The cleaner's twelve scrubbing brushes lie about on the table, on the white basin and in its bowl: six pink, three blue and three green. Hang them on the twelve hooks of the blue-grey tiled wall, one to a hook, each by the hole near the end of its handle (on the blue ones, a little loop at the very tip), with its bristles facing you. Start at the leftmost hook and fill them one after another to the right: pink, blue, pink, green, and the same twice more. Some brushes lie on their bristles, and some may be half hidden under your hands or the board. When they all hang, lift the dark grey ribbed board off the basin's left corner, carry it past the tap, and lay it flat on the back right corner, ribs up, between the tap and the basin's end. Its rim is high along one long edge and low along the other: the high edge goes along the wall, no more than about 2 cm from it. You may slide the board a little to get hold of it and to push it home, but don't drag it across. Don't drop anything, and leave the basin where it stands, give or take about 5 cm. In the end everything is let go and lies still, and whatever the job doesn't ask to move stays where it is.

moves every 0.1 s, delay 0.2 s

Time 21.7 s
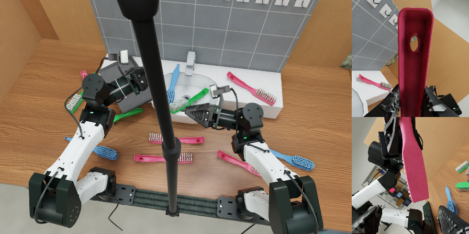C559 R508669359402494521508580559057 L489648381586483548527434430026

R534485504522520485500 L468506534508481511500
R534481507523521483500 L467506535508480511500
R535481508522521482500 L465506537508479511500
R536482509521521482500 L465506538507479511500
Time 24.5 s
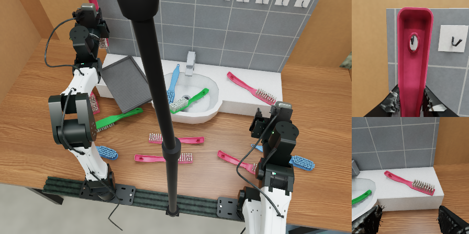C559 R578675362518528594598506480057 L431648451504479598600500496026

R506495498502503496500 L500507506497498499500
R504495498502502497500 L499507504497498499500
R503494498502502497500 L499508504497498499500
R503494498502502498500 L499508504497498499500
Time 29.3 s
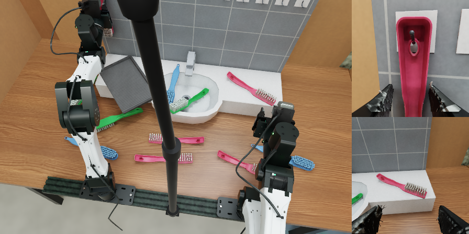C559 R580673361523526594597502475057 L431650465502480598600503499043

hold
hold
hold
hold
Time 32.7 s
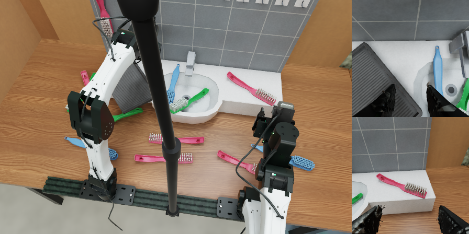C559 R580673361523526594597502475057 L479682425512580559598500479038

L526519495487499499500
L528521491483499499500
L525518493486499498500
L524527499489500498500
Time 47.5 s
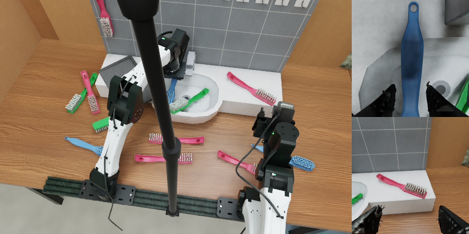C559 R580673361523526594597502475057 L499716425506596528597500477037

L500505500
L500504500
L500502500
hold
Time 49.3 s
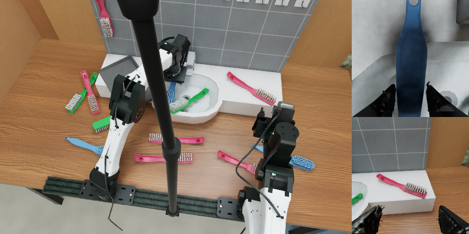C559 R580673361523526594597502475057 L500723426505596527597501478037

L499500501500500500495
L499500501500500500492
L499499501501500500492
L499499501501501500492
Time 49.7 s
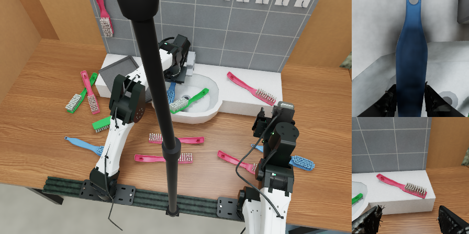C559 R580673361523526594597502475057 L500724426505596527597501478031

L499499500500501500492
L499499499500501500495
L500499499500501500495
L500499499500501500506
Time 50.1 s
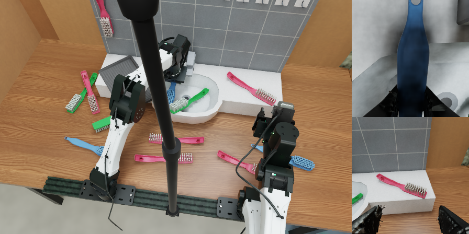C559 R580673361523526594597502475057 L500724426505596527598501478026

hold
hold
hold
L499486498
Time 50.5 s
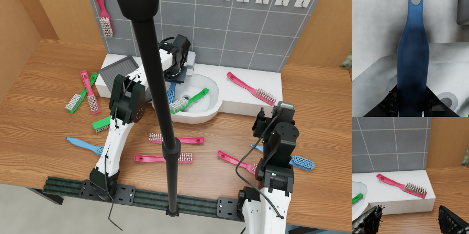C559 R580673361523526594597502475057 L500724426505596527597501478026

L498472497
L486455490505500499500
L478443489513499496500
L468441483515499496500
L464439483517498496500
L463447484516498496500
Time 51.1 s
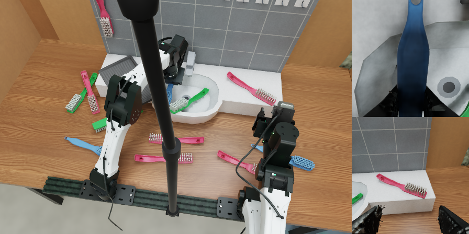C559 R580673361523526594597502475057 L496718420505596527597502477026

L473465488511499498500
L468465485512499498500
L460459480516498498500
L450449479521497497500
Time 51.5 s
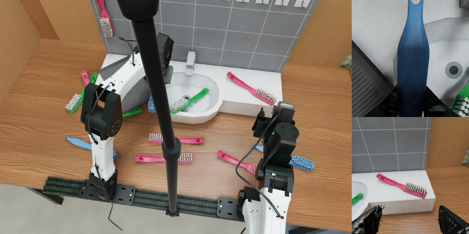C559 R580673361523526594597502475057 L486707415508591540598501478026

L449440485527497496500
L455446494527498496500
L461457500525498498500
L469466510524499498500
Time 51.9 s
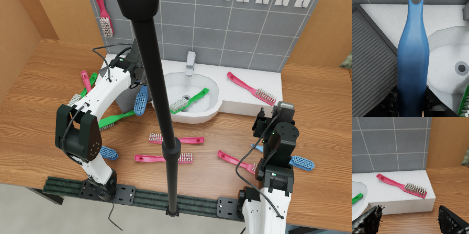C559 R580673361523526594597502475057 L472695410511580560598501481026

L474470514523499498500
L478471518523500498500
L481471519523500497500
L483471520523501497500
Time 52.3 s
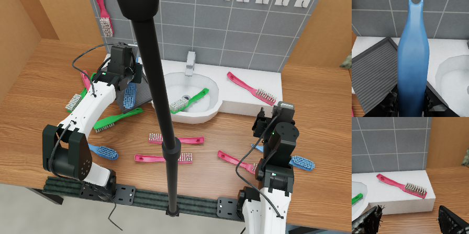C559 R580673361523526594597502475057 L461686415510559580599503486026

L484471519523501496500
L484470519523501496500
L485473520522501496500
L485478522521502497500
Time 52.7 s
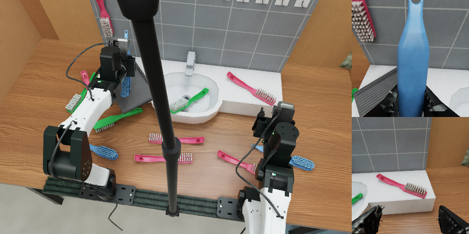C559 R580673361523526594597502475057 L455679424509533594599503490026

L485485524519502497500
L485486524519502497500
L486484524519502497500
L491478531518502497500
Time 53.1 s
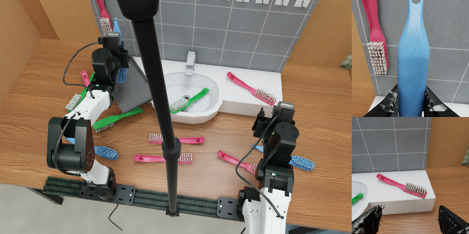C559 R580673361523526594597502475057 L448671433507505600600501492026

L496471538516503497500
L504462540512504497500
L509451536510504497500
L508456521508503498500
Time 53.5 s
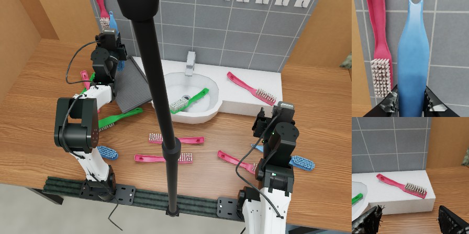C559 R580673361523526594597502475057 L445669445507488599600501493026

L506468510506503498500
L504480503504503498500
L504483503503503498500
L504483503503503499500
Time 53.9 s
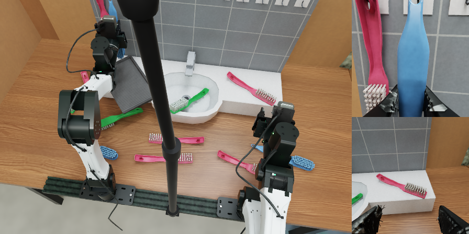C559 R580673361523526594597502475057 L446662451507483598600500493026

L504482503503503499500
L504483504503502499500
L504488506
L503494508
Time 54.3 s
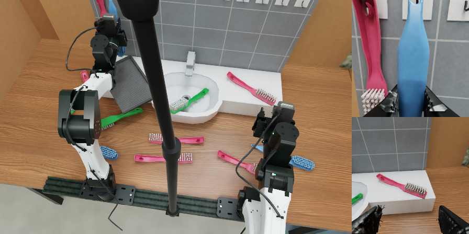C559 R580673361523526594597502475057 L446659452508482598600500492026

L503498507
L503499504
L503497501
L503497500
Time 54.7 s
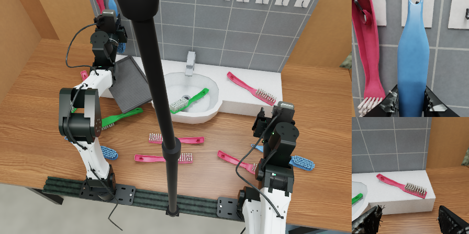C559 R580673361523526594597502475057 L446657454508481598600499491026

L503497500
L503497500
L502497500
L501498500
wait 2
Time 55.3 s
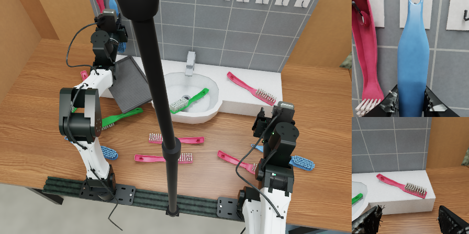C559 R580673361523526594597502475057 L447657455509481598600499491026

hold
L501499503
L501499506501500502500
L500500506
L500503507
L500502508
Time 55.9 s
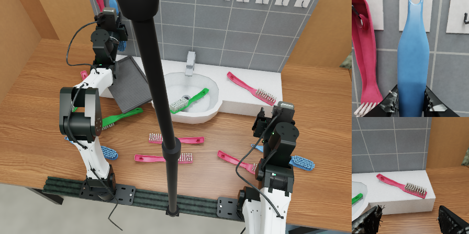C559 R580673361523526594597502475057 L447656456509480598600499491026

L500500507
L500502507
L500504507
L500505506
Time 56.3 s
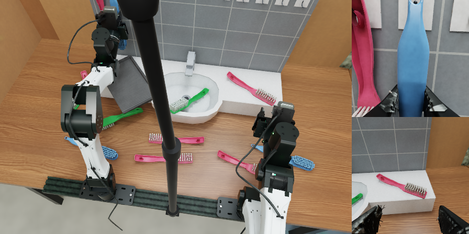C559 R580673361523526594597502475057 L447656458509480598600499491026

L501506506
L501505506
L501504505
L501504506
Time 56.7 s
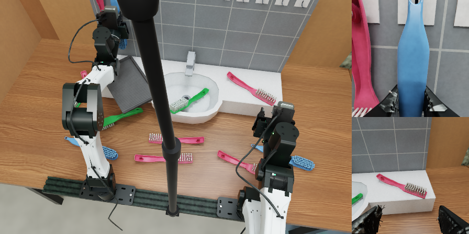C559 R580673361523526594597502475057 L448658460509480598600499491026

L501503507
L501503506
L500501503
hold
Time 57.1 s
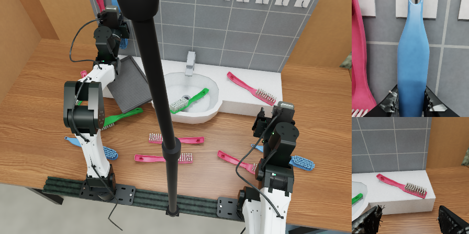C559 R580673361523526594597502475057 L448659462509481598600499491026

hold
hold
L500500501501500502518
L500500501500500502518
L500501501500500502510
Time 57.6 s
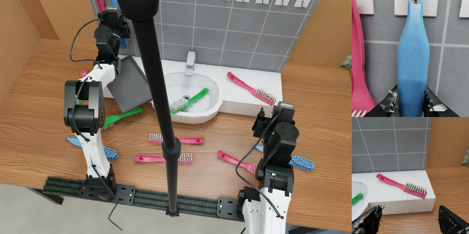C559 R580673361523526594597502475057 L448659462509481598600500490030

L499502500
L499504500
L499503500
L499503500
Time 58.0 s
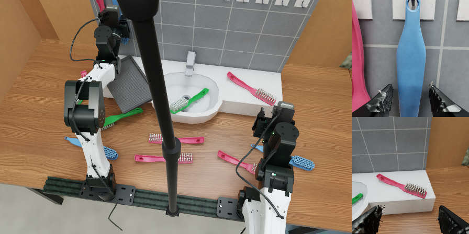C559 R580673361523526594597502475057 L448658463510480597600501490044

L499503500
L499503500
L500503500
L500503500
L500503500
L500503500
L500503500
L500503500
L500503500
L499503500
L499503500
L500503500
L500503500
L500503500
L500502500
hold
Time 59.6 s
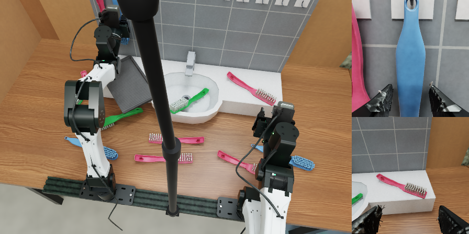C559 R580673361523525594597502475057 L448658463510480597599502490044

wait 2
L497501485
L494501471
L487499462494499498500
L479483458493498496500
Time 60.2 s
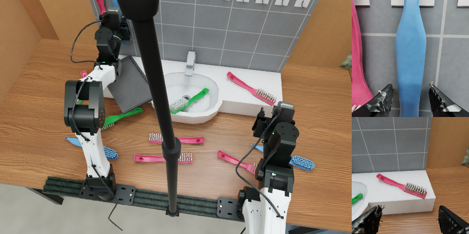C559 R580673361523525594597502475057 L448664461510484598599501490044

L480473467497497496500
L478481478494497495500
L477498487487497494500
L471504489483496494500
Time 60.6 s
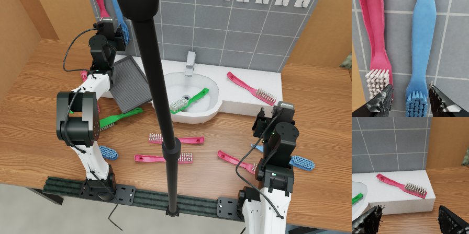C559 R580673361523525594597502475057 L444667451508497600600499492044

L471492490486495493500
L473479491490496493500
L473473492491496494500
L473478493490496494500
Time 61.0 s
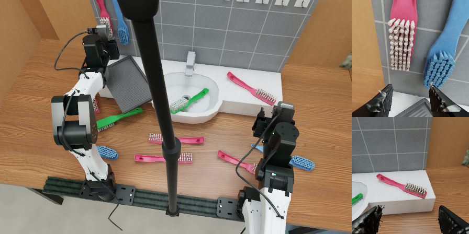C559 R580673361523525594597502475057 L435683447503529596600492499044

L473483495489496494500
L473493497488496494500
L473504499486496494500
L473515499484496494500
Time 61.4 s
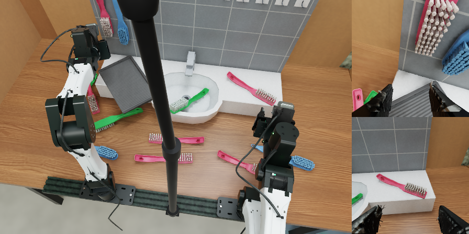C559 R580673361523525594597502475057 L426685442501549587599487507044

L473516500484496494500
L481503503492497497500
L481503504493497497500
L480508502490497497500
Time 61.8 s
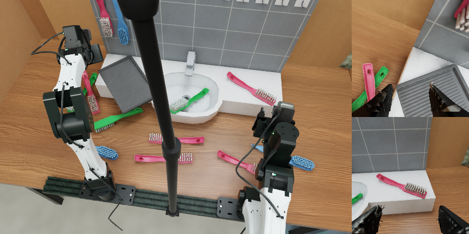C559 R580673361523525594597502475057 L418696439501570572597483515044

L480506503492497498500
L478511503491497498500
L478514502489498498500
L479510503492498498500
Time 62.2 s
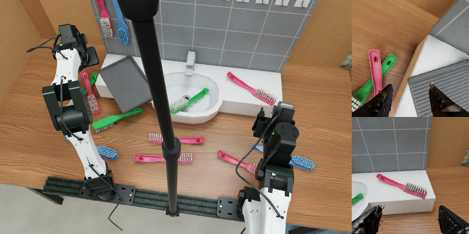C559 R580673361523525594597502475057 L414704438502581559596482522044

L478515503491498498500
L478517502489498498500
L479514504491498498500
L478516503491498499500
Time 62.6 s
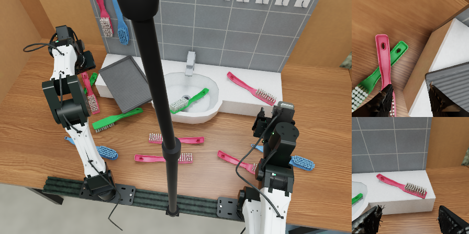C559 R580673361523525594597502475057 L408713436504590544594482528044

L479513503492498499500
L480510504493498500500
L481508503495498501500
L484502504498499502500
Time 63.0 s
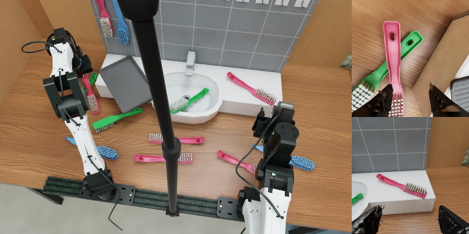C559 R580673361523525594597502475057 L404722434507595529593483532044

L485499503499499502500
L485498503498499502500
L485500502498498502500
L485501503498498502500
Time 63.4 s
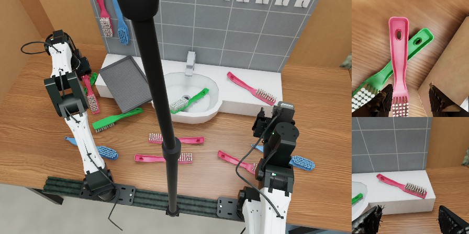C559 R580673361523525594597502475057 L402726434509597523592483534044

L486501501498498502500
L486500502499499503500
L486500501499499503500
L487498502500499503500
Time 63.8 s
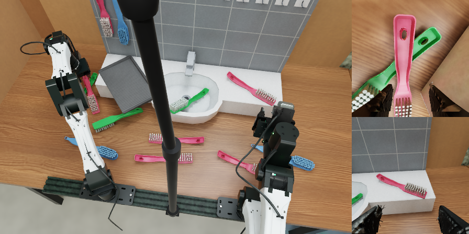C559 R580673361523525594597502475057 L400728434511598518592483536044

L488496502500499503500
L490494502501499503500
L490493502502499503500
L490493502502499503500
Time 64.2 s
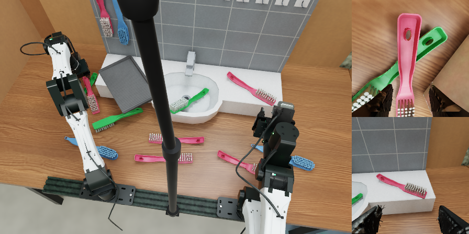C559 R580673361523525594597502475057 L400730434511598516592484536044

L490493502502499503500
L491493502502499503500
L494495501
L498497501
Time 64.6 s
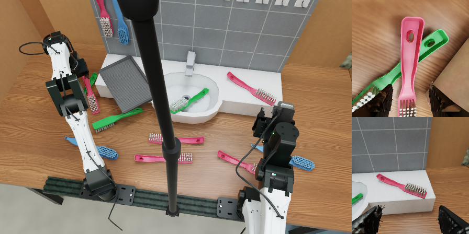C559 R580673361523525594597502475057 L398729434510598517592485537044

L499497501
L500497501
L500498501
L500498501
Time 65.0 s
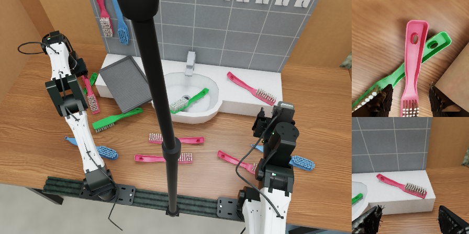C559 R580673361523525594597502475057 L397729434508598517592486537044

hold
hold
L502502501499500503500
L503504503499500506500
L505510505498500511500
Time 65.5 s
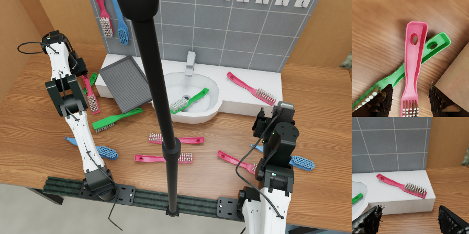C559 R580673361523525594597502475057 L397728434508598518592486537044

L508515503496500512500
L512512500495500510500
L508507499497499507500
L503506498498498504500
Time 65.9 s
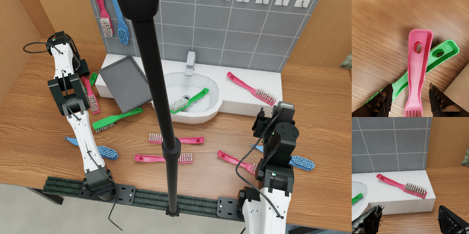C559 R580673361523525594597502475057 L396732436498599517593496536044

L502506497498498502500
L502506499
L503509499
L504512499
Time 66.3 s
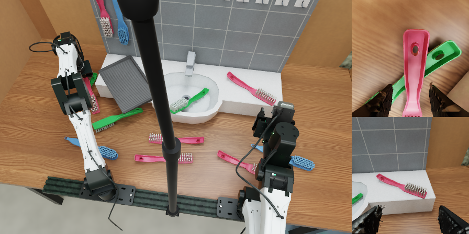C559 R580673361523525594597502475057 L397734437494599515593500536044

L505512497
L505511495
L505510495
L505510496
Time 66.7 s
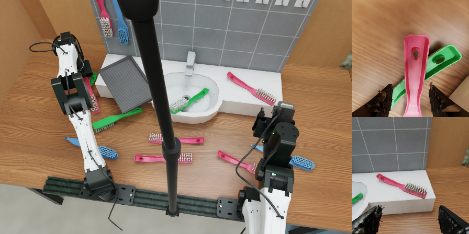C559 R580673361523525594597502475057 L397734438493598517593501536044

L505508496
L505508496
L504507497
L503503499
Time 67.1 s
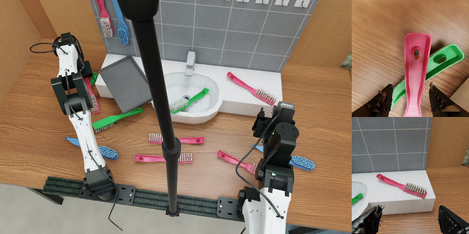C559 R580673361523525594597502475057 L397736437493599515593501536044

L503501500
L503501500
hold
hold
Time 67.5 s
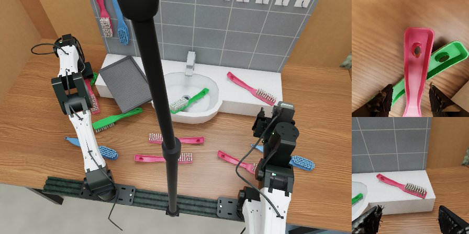C559 R580673361523525594597502475057 L397737437493599514593501537044

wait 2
L500505501
L500509502
L500511501
L501509500
